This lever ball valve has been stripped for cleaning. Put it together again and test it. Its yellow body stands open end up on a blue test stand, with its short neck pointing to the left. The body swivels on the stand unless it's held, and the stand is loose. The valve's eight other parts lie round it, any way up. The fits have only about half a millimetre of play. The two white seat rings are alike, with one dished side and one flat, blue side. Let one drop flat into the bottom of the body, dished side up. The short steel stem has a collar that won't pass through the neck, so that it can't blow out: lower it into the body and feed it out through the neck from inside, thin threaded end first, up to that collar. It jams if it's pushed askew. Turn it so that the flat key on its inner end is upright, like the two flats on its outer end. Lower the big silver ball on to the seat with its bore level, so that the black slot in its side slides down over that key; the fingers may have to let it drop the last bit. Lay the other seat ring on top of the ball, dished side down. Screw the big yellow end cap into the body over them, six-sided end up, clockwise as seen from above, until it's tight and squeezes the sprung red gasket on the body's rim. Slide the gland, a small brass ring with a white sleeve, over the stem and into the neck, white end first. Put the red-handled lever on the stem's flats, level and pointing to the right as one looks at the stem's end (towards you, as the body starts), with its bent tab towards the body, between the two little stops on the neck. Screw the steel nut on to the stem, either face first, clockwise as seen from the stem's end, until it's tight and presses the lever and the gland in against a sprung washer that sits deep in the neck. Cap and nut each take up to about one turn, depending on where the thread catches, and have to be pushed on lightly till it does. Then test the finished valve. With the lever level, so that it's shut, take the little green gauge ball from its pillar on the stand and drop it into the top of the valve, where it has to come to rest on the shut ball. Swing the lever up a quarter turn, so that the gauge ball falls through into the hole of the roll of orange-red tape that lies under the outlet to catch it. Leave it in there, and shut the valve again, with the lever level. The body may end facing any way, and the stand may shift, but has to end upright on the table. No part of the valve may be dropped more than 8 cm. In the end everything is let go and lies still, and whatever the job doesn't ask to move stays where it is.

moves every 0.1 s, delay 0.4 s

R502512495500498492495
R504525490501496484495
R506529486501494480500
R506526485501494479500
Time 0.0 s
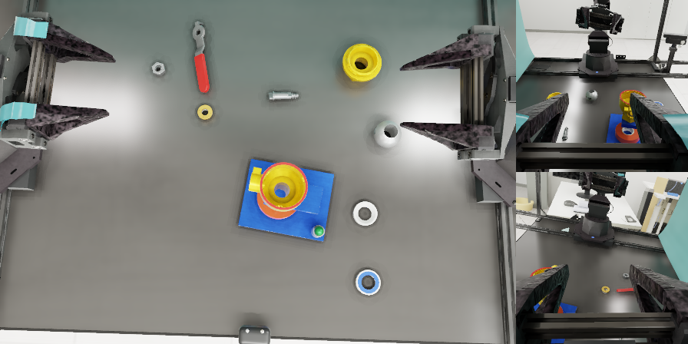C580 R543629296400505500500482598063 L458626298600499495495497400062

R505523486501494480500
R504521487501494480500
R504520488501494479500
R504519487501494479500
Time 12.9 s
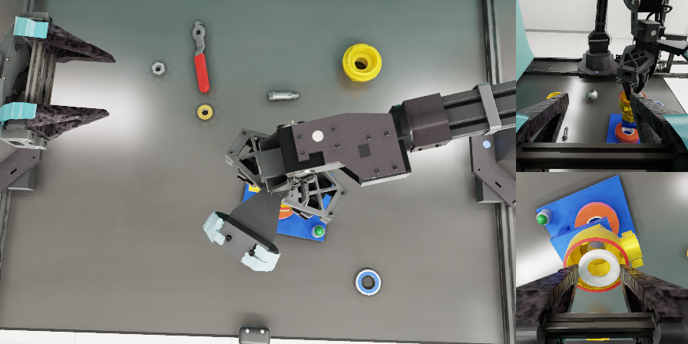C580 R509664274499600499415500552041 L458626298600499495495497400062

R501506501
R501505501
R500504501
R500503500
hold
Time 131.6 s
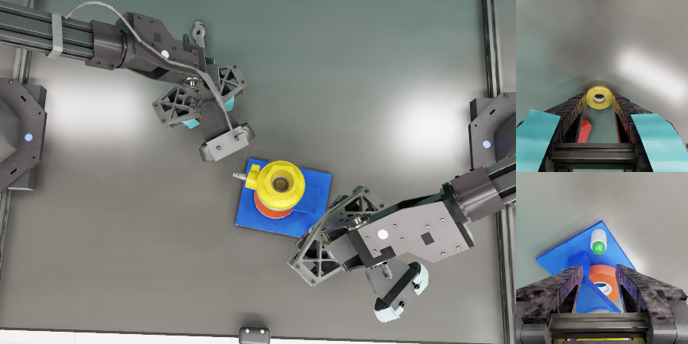C580 R526684259490599511432501427034 L478702313499600501411500454026

L500476500
L503472496500497492490
L510472492502494483490
L510477489502493478490
L508479487501493477490
L507479488500493477490
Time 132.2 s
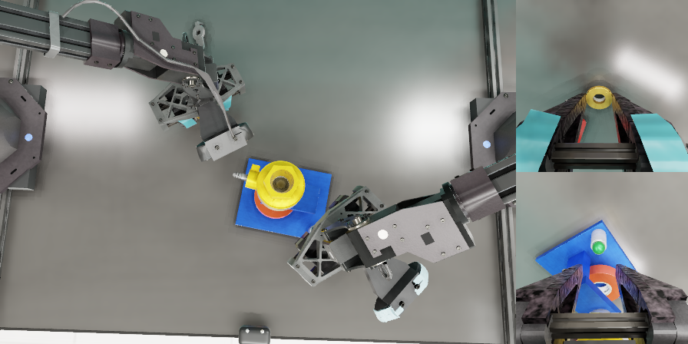C580 R526684259490599511432501427034 L477699312498600501412499453026

L507480488499493478490
L507480488498493478490
L507480488497493478490
L507480488495493477490
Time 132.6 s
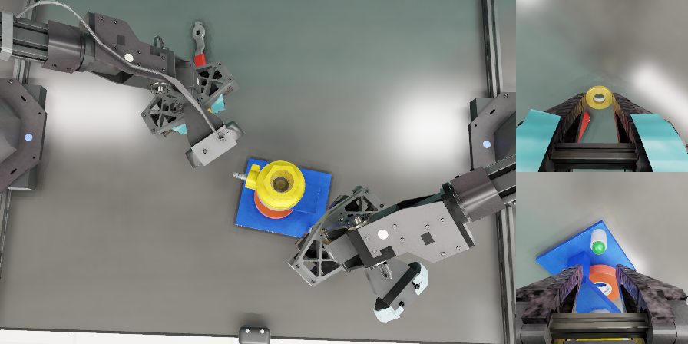C580 R526684259490599511432501427034 L479693308523597502419520445026

L507480488494493478490
L507480487493493478490
L507480486492494478490
L507479487491495479490
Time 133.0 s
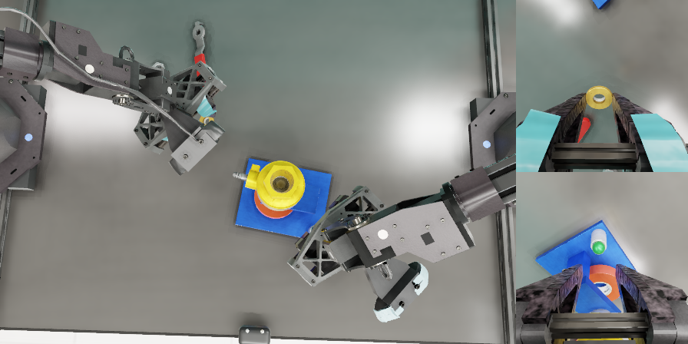C580 R526684259490599511432501427034 L481688304546589502432536437026

L507479487490495479490
L507479487488495480490
L506480486488497480490
L506480485488498481490
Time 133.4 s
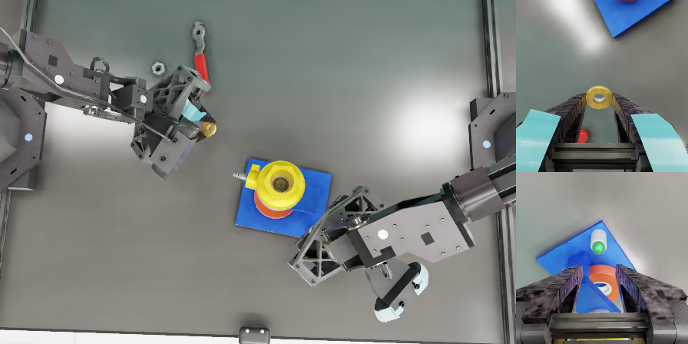C580 R526684259490599511432501427034 L483683299565576498447544428026

L506480485487498481490
L505480485486498482490
L505481486485499482490
L505484486484499483490
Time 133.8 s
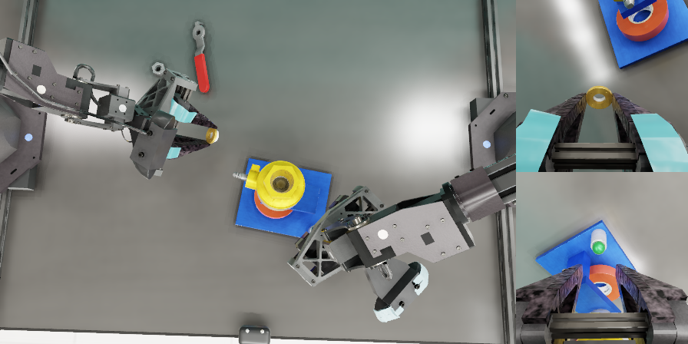C580 R526684259490599511432501427034 L484677295580559493462542418026

L504489486484500485490
L504494485483502486490
L504497485483502487490
L502499491489502491490
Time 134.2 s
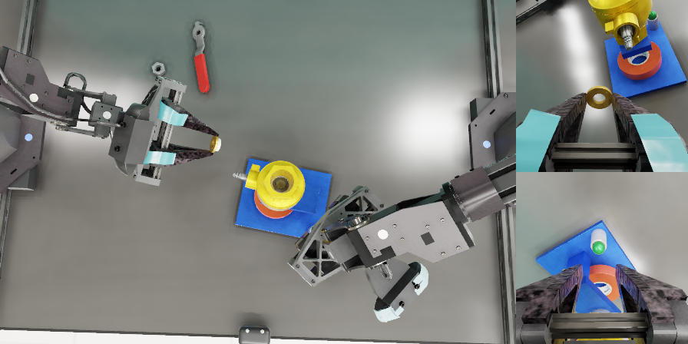C580 R526684259490599511432501427034 L486670290591539486472532410026

L501500492490502492490
L501500492490501492490
L502500492489501492490
L501500491489502492490
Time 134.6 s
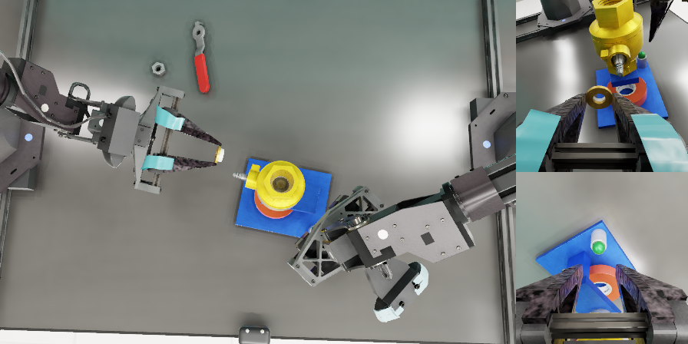C580 R526684259490599511432501427034 L487668285595522479475518405026

L501500492489502492490
L502500492489501491490
L502499494492501493490
L502497496496501496490
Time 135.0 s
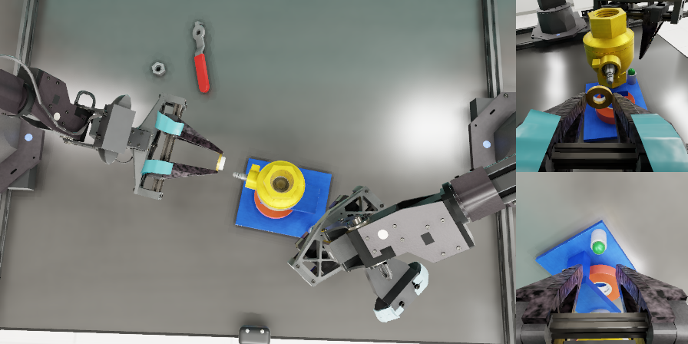C580 R526684259490599511432501427034 L488668283596510475474508404026

L502497499
L502497500
L503497500
L503497500
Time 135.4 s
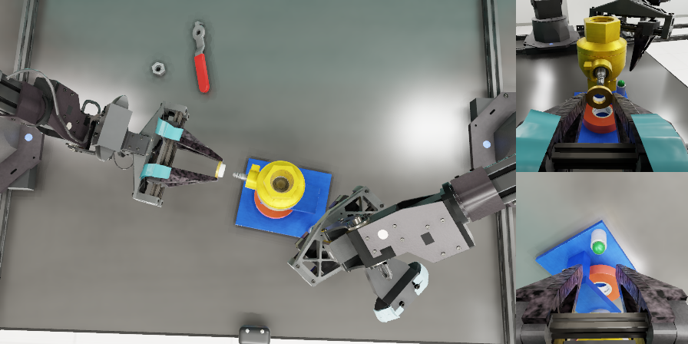C580 R526684259490599511432501427034 L487669281596502473473500404026

L502499500
hold
hold
hold
hold
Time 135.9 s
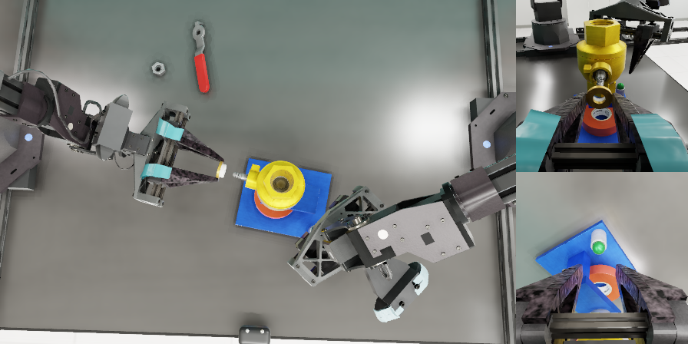C580 R526684259490599511432501427034 L488668281596501473473499404026

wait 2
L502500500
L504500499
L507500499500501499490
L507500499
L505500500
L502501501
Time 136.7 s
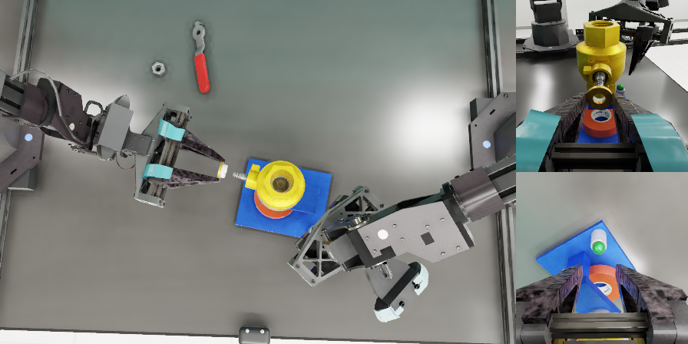C580 R526684259490599511432501427034 L489668280596500473473500404026

L501501502
L500501502
L500500502
L500500502
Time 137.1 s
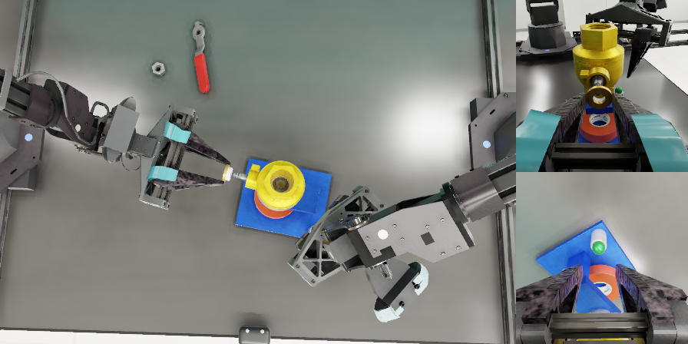C580 R526684259490599511432501427034 L490668279596499472472500404026

L500500502
L500500502
hold
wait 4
L502500499
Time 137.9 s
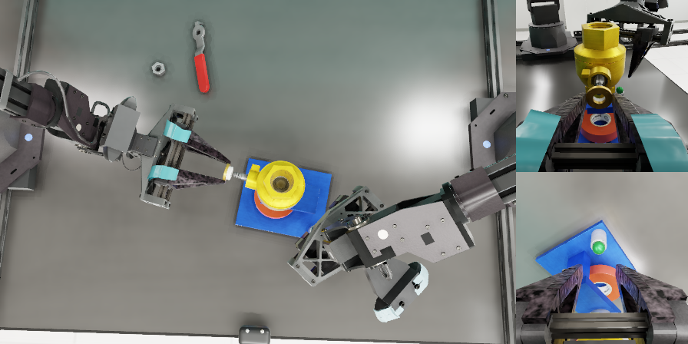C580 R526684259490599511432501427034 L490668280596500472472500404026

L504500499
L506500498
L507500498
L507500497
L507500497
L505501498
L504499498
L502499498
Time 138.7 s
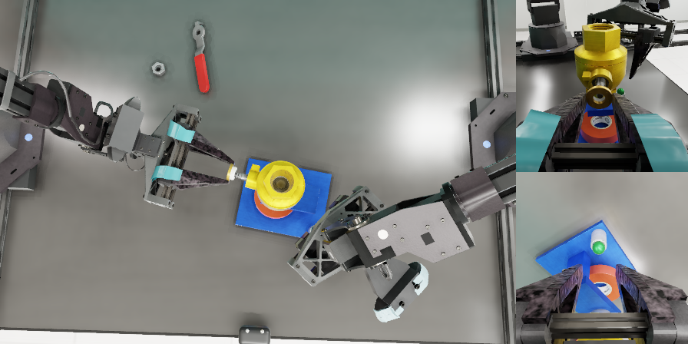C580 R526684259490599511432501427034 L492668280596500472472500404026

L501499498
L501499499
L501499498
L501499499
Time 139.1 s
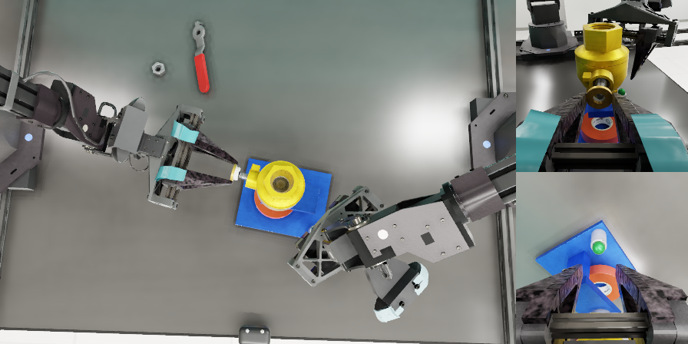C580 R526684259490599511432501427034 L493668279596500472472500404026

L501499498
L501499498
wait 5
L501500499
L503500499
L505499499
L505500499
L506499499
L506500499500501500490
L505499499
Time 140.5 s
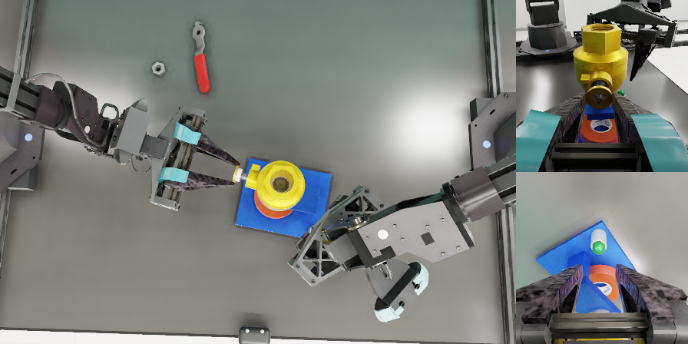C580 R526684259490599511432501427034 L494668279596500472472500404026

L505499500
L505499499
L506499499
L504499499
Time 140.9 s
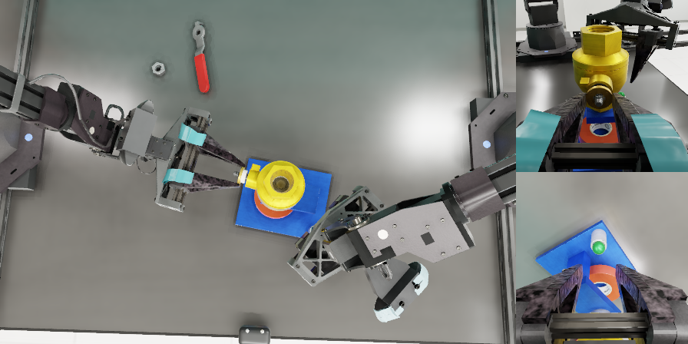C580 R526684259490599511432501427034 L496668278596500472472499404026

L502499500
hold
hold
hold
